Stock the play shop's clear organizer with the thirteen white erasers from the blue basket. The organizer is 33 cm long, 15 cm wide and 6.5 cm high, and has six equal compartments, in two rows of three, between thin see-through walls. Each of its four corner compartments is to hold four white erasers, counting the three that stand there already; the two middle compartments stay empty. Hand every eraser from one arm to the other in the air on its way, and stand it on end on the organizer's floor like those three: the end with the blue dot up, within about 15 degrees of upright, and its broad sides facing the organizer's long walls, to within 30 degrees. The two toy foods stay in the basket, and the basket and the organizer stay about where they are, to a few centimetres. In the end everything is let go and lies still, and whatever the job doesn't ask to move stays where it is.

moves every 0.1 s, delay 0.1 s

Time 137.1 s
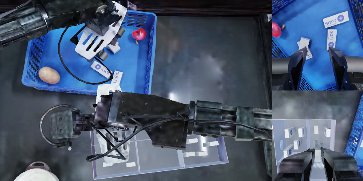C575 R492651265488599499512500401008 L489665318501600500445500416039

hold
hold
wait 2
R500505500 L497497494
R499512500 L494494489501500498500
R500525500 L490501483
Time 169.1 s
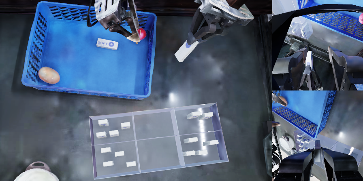C575 R536631305455584469422446468008 L504636317552578466504538592038

R505513446531449493493 L471533526526516526500
R503516447531449494493 L478539529526514527500
R501521449530449496493 L486538529523511525500
R500525452529448496493 L491535528520509522500
R498529464525455497493 L496530524515506516500
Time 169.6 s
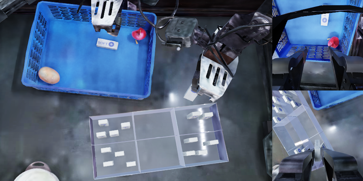C575 R537637284479596484468478408008 L495649327516598488514510598038

R496529474522461498493 L500526521511504512500
R497529489514477499493 L499519514507502508500
R498528497508488499493 L498516508504501505500
R501522500503496498493 L498509503502500503500
R503518499500498496493 L498507500
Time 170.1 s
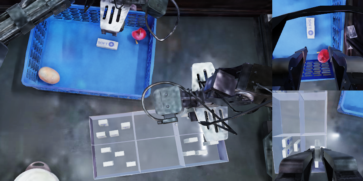C575 R536647275484599499512501401008 L494658334501600499518500598038

R502513498500499496493 L498507499
R501510499 L498505499
R500507499 L498503499
R500506499 L498502499
R500506500
